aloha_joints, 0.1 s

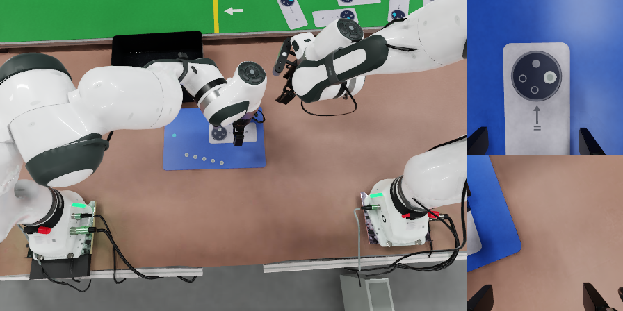R joints 3 7 39 -150 30 171 -56, 368 -190 98, 11 31 -94, 94 -35 -1, 90. L joints -84 37 18 -106 -11 137 -149, 255 -32 28, -1 10 -100, 100 -1 -1, 90. Camera -158 -8 1029, 31 -1 -95, -4 -100 0
[-1.463, 0.647, 0.310, -1.852, -0.196, 2.388, -2.604, 1.00, 0.048, 0.129, 0.680, -2.617, 0.516, 2.987, -0.980, 1.00]

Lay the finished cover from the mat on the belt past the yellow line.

[-1.486, 0.751, 0.337, -1.712, -0.211, 2.299, -2.636, 1.00, 0.060, 0.137, 0.595, -2.551, 0.417, 2.965, -0.842, 1.00]
